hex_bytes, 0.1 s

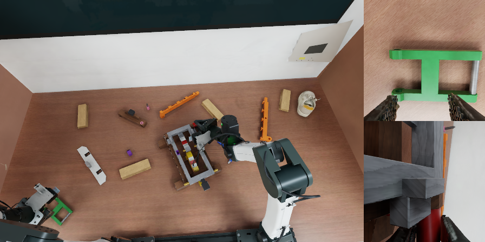R 65 783 413, -70 39 60, -16 -90 40, 19. L -517 801 59, 5 97 23, 83 8 -55, 45. Camera 865, -1 88 48, 100 1 0

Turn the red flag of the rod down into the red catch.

8008008007FE7F9808DC17FD7FD7FC8008008007F4
